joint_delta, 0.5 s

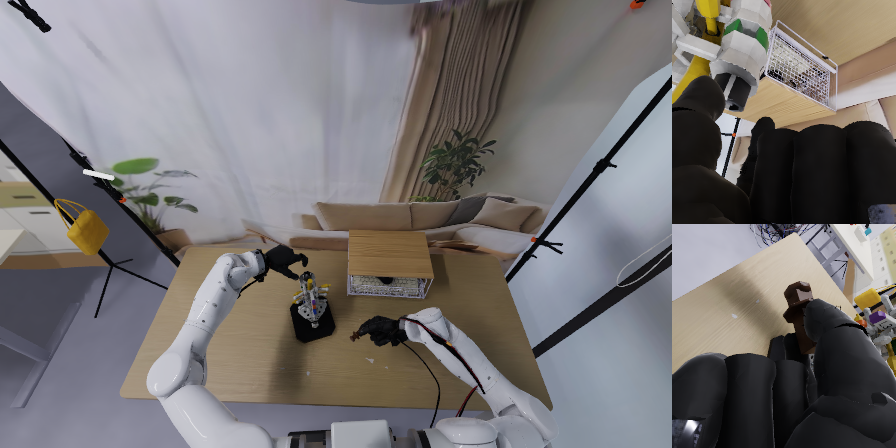R joints -71 -35 62 -121 87 59 -11, 358 -53 275, 11 99 9, -18 -7 98, 12, tips 7 -134 203, 13 -148 193, -20 -127 106, -7 -125 94, 13 -116 90. L joints 19 -41 -23 -71 4 -36 -25, 570 153 336, -28 -60 -75, 88 -48 6, 40, tips -23 128 208, -4 176 205, -19 130 105, -5 128 94, 12 123 87. Camera -52 61 1270, 67 -4 -74, -5 -100 1

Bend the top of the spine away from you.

R699401323611832467133488t499500500i500499500 L499501501500501500502503t500500500i500500500
